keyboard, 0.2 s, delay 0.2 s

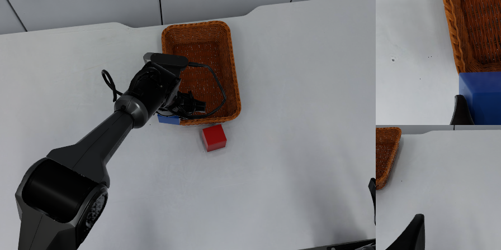R 362 628 168, -12 46 88, 99 0 13, 100. L -40 790 385, 3 96 27, 99 1 -14, 48. Camera 923, 0 92 40, 100 0 0

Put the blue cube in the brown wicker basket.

L> d18 f6 w23 i1 e1 x42
